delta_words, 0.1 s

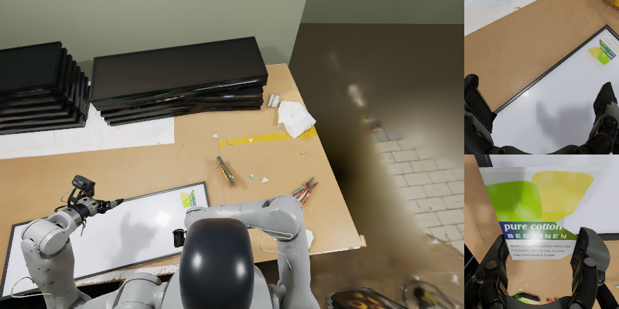R -126 1076 157, 0 100 0, -20 0 98, 81. L -487 871 278, 33 58 74, 92 -2 -40, 121. Camera 1129, 0 89 46, 100 0 0

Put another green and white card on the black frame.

R left 14 down 5 ccw 1 close 11
